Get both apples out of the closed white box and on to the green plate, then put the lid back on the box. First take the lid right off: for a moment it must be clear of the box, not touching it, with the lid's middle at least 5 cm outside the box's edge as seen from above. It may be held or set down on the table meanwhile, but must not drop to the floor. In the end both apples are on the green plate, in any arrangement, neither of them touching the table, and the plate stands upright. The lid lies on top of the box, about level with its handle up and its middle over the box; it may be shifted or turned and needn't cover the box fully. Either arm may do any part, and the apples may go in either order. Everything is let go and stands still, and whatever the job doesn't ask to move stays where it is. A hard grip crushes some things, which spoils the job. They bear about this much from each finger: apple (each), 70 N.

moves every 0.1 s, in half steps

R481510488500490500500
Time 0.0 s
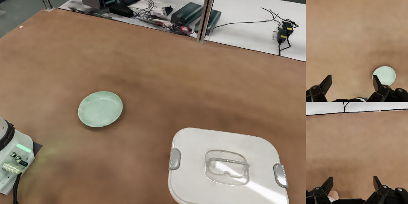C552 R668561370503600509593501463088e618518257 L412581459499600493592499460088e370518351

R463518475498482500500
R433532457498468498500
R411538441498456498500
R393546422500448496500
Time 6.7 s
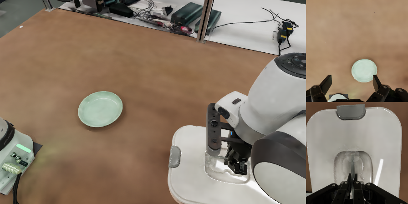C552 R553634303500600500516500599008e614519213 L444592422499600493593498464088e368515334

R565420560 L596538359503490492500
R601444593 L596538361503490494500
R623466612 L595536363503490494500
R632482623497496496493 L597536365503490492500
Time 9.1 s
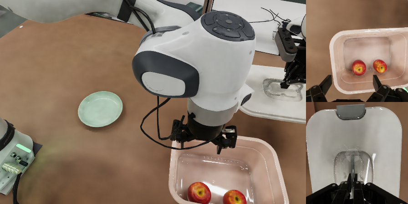C552 R613626366499600501515499599008e610517254 L531624306510599497598490481088e412532338

R506496501 L589522428502492500500
R504498500 L580516439502492500500
L573514446504492500500
L564510455504494500500
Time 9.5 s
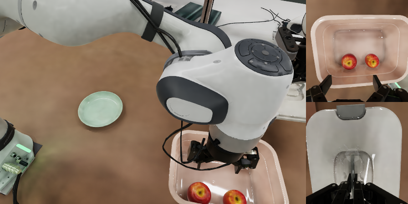C552 R614625366500600500514500599008e610517254 L542628293510599496598490484088e423542334

L557508463504494500500
L543504479504496500500
L531500492504496500500
L522498505506496501500
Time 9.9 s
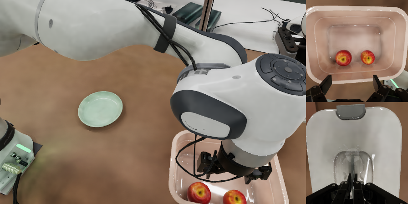C552 R614626366500600499514501599008e610517254 L546630288510599495598490485088e428548331

L515496510506496501500
L511494509506496501500
L509494507506496499500
L507496505
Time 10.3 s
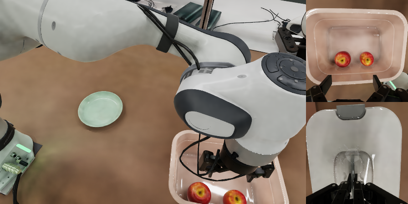C552 R614626366500600499514501599008e610517254 L548629289510599497598490486088e429549330

L504498500
hold
hold
hold
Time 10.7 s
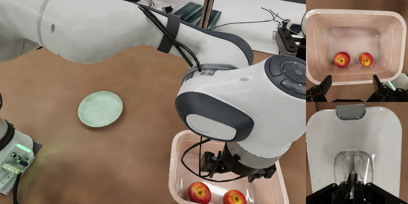C552 R614626366500600499514501599008e610517254 L548629289510599499599490486088e429549329

hold
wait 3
L494518503495504505500
L487534506493506509500
L478560511488510517500
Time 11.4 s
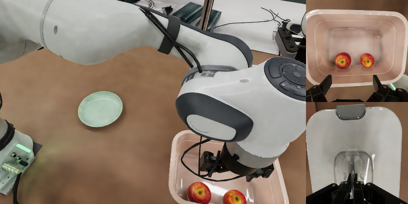C552 R614626366500600499514501599008e610517254 L547631290508600499599492486088e430550330

L470580512483512522500
L467592508476514527500
L466594502472516529500
L470586494473516527500
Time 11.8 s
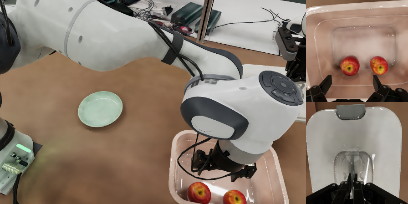C552 R614625367500600500514500599008e610517254 L543646294496600493598503481088e433556333

L475578487473516525500
L480566481475512519500
L485556476478510513500
L489544474483506508500
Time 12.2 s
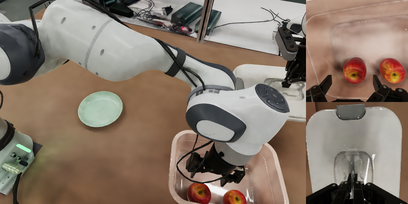C552 R614625367500600500514500599008e610517254 L540658295486598488597511476088e437564334

L491536475485506504500
L495516477488504501500
L500504480488504499500
L502496480488502499500
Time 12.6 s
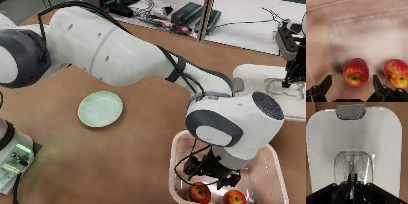C552 R614625367500600500514500599008e610517254 L538662294483598487596513475088e438566334

L504492482488502497500
L504492482490502497500
L504492482490502497500
L504494486490502499500
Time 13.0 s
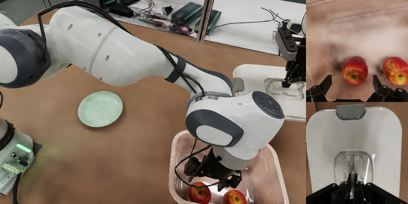C552 R614625367500600500514500599008e610517254 L539661292484597484596512475088e438566335

L501496492494502499500
hold
hold
hold
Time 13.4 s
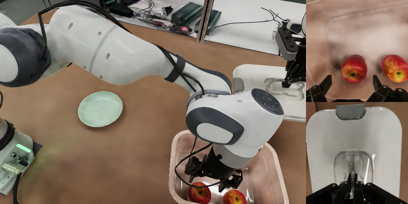C552 R614625366500600500514500599008e610517254 L539661292484597482596511474088e438566335

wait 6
L495522493
L494542487
L492558485
L492570485
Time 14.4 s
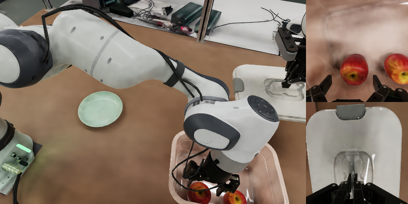C552 R614626366500600500514500599008e610517254 L537666289484597481596511473088e438567335

L493568489
L495562493
L498548498
L500538500
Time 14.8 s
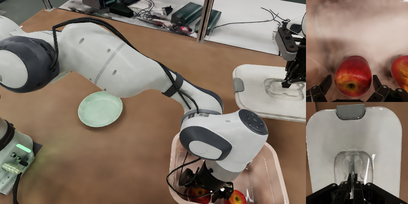C552 R614625366500600500514500599008e610517254 L536675287483597480596511473088e440570335

L503524504504498499500
L505514507506498497500
L505506509506498497500
L505502509506498499500
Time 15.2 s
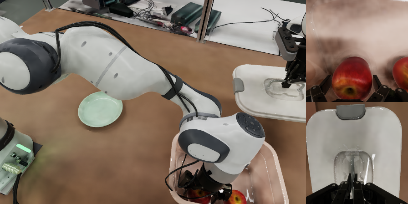C552 R614625366500600500514500599008e610517254 L536677287484597480596511473088e440571335

L503502508506498499500
L503502508506498499500
L503500508506498499500
L503500506
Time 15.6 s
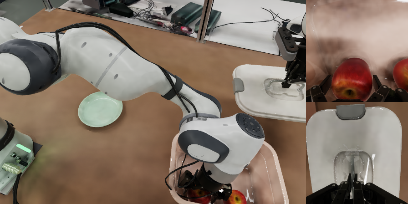C552 R614625366500600500514500599008e610517254 L536678287484597480596511474088e440571334

L503498506
L503496506
L503494504
L501494504
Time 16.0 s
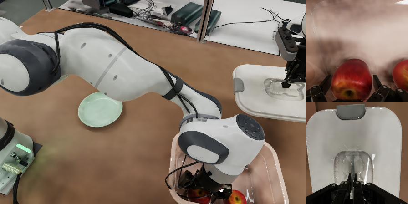C552 R614625366500600500514500599008e610517254 L536677288484597482596511474088e440571334

L502496502
hold
hold
hold
hold
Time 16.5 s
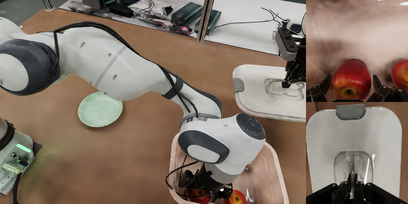C552 R614625366500600500514500599008e610517254 L537677288485597482596510474088e440571334

L498502500500500500460
L498500500500500500460
L498500500500500500460
L498502500500500500460
